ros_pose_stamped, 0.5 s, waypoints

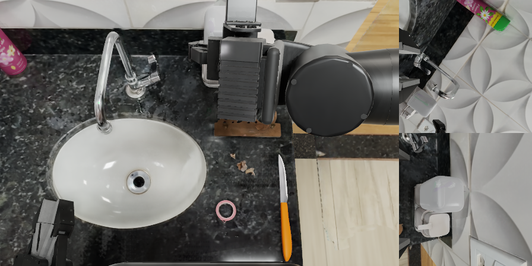R 480 -48 252, 64 -3 -77, -3 -100 1, 94. L 227 235 173, 99 -11 2, -10 -79 60, 35. Camera 157 2 757, 33 0 -94, 1 -100 0
right_pose: {position: {x: 0.4805, y: -0.0476, z: 0.2515}, orientation: {x: 0.940, y: -0.012, z: 0.341, w: 0.012}}
right_gripper: {position: 0.0938}
left_pose: {position: {x: 0.2274, y: 0.2352, z: 0.1734}, orientation: {x: 0.673, y: 0.186, z: 0.664, w: 0.265}}
left_gripper: {position: 0.0354}

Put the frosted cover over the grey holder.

right_pose: {position: {x: 0.4535, y: -0.0500, z: 0.2705}, orientation: {x: 0.939, y: -0.009, z: 0.344, w: 0.008}}
right_gripper: {position: 0.0943}
left_pose: {position: {x: 0.2273, y: 0.2350, z: 0.1733}, orientation: {x: 0.674, y: 0.186, z: 0.664, w: 0.266}}
left_gripper: {position: 0.0359}
